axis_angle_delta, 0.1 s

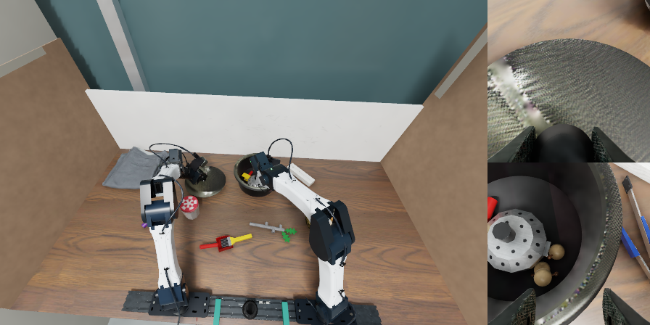R 458 -64 165, 58 -18 -79, -25 -97 4, 41. L 543 264 73, 50 -53 -69, -69 -72 6, 35. Camera -84 45 882, 67 1 -74, 5 -100 2

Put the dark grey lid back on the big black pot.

right position: -1.6 -0.7 0.1; rotation: 0.15 0.03 0.99 3.5; gripper: 4.2
left position: 0.9 0.0 7.3; rotation: 0.00 -0.99 0.17 5.6; gripper: 2.0
